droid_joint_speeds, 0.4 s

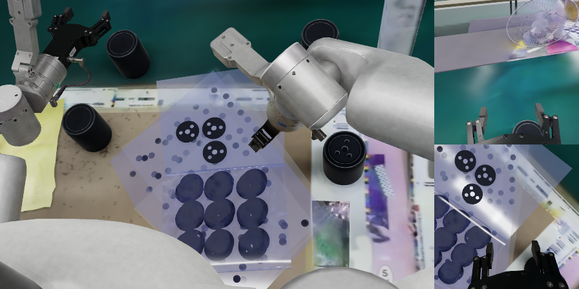R joints 69 59 -89 -120 101 56 -31, 357 -123 122, 24 24 -94, 73 -68 1, 56. L joints 0 11 3 -102 -9 27 -6, 560 229 170, 95 -13 -28, -14 -99 -1, 71. Camera 12 -212 856, 39 22 -90, 10 -98 -19

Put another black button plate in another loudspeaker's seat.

[-0.16, -0.80, -0.11, 0.49, 0.04, -0.17, -0.29, 0.19, 0.00, 0.00, 0.00, 0.00, 0.00, 0.00, 0.00, 0.00]
